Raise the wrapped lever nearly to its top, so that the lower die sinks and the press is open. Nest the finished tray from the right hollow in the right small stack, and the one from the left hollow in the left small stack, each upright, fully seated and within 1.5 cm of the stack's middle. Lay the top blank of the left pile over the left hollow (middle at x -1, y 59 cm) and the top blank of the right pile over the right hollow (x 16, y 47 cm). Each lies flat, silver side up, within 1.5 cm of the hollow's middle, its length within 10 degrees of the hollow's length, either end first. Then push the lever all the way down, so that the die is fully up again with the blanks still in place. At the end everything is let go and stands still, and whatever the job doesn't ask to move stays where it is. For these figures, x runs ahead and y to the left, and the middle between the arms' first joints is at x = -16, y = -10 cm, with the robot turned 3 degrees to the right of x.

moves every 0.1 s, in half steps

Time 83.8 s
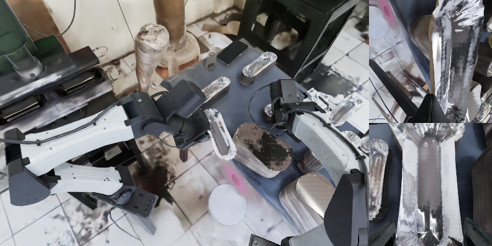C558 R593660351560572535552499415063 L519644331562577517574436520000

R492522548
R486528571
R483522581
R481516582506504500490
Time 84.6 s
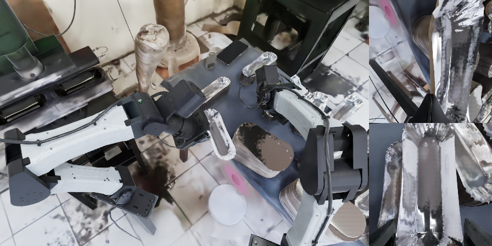C558 R591669372560572533550498414063 L518644331561577517574436521000

R478526568
R482530545
R486534525
R488532509
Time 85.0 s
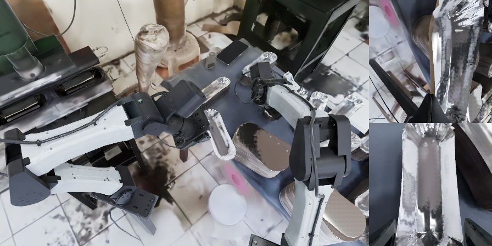C558 R590674380561572533550498413063 L518644331561577517574436521000

R488530509
R489532506
R488538502
R489534500
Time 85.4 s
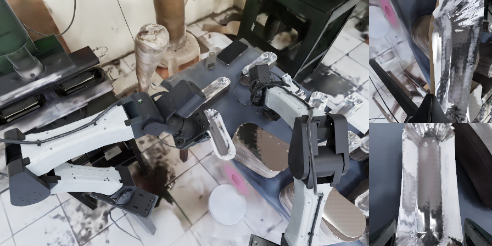C558 R590677381561572534550499413063 L518644331561577517574436521000

R489524500
R489516500
R489514500
R489514500
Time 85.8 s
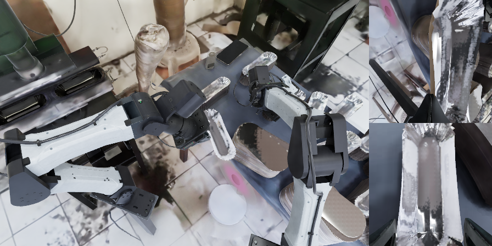C558 R589678381561572534550499413063 L518644331561577517574436521000

R489514498
R490514497
R495512498
R495510498
R495510498
R495510498
R495512498
R495512498
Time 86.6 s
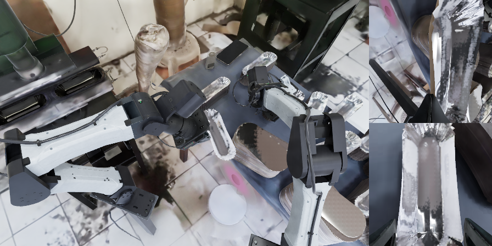C558 R589679381561572534550499413063 L518644331561577517574436521000

R495510498
R497508497
R497506497
R495506498
R495506498
R497506497
R497506499
R497506499
R497506499
R497506497
R497506499
R497506499
R497510497
R498512494
R498512494498500501520
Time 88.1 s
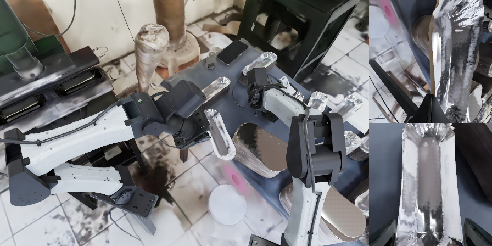C558 R589680381561572534550498413066 L518644331562577517574436521000

R497508497498500501520
R498502501500500500514
R498502501
R498502501
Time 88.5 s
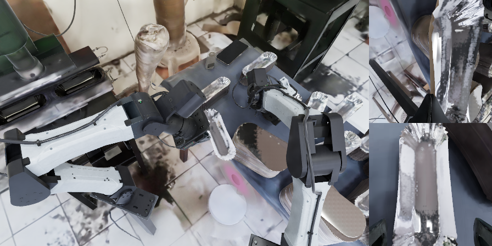C558 R589680380561572533550498413082 L518644331562577517574436520000

R496502501
R497504499
R497502499
R497504499
R497504499
R497470499
R497438499
R495398481
R492366462
R490348427
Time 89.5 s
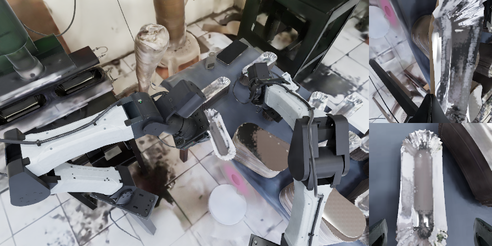C558 R588674379561573532550496413082 L518644331562577517574436520000

R488334404
R471348404502484510495
R457378407494470519495
R443428433488454530491
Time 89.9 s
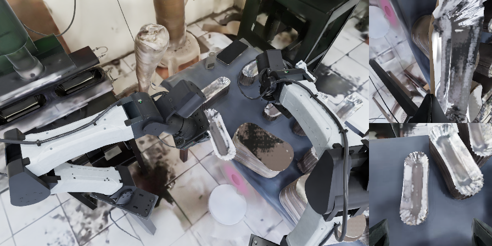C558 R584647367555573540555504417076 L518644331562577517574436520000

R432464459485442535494
R422488473482434539491
R417494477485430540493
R414486474488428543490
